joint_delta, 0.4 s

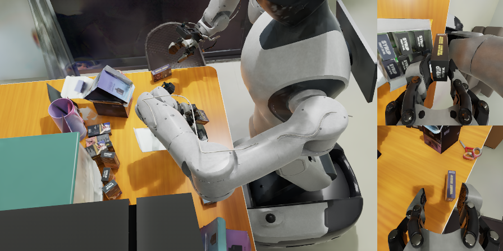R joints -71 15 17 -112 -24 -3 -38, 323 -390 130, 79 43 -43, 50 -86 5, 61. L joints -8 -68 14 -89 -33 -18 -71, 279 -18 195, -51 -33 -79, -79 -18 59, 27. Camera 353 634 1155, -4 -54 -84, -99 10 -1

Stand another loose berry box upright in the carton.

R491448469554530520438499 L461498536479507478514473
